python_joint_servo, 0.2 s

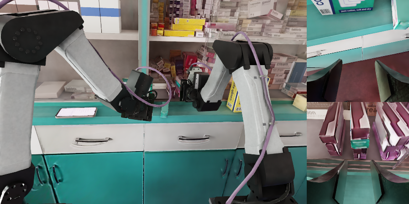R joints 6 129 60 61 2 1, 567 -218 46, 99 7 -13, 7 -100 -1, 40. L joints -44 107 51 23 -30 -15, 378 9 37, 87 -14 -47, -19 -98 -5, 58. Camera -250 8 406, 89 -8 -44, -7 -100 3
right.servo_j([0.104, 2.246, 1.055, 1.060, 0.033, 0.011])
right.gripper.move(0.040)
left.servo_j([-0.771, 1.875, 0.885, 0.405, -0.528, -0.265])
left.gripper.move(0.058)

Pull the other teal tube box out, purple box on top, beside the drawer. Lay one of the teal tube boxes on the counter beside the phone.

right.servo_j([0.077, 2.198, 1.008, 1.108, -0.042, -0.006])
left.servo_j([-0.827, 2.023, 1.008, 0.549, -0.604, -0.267])
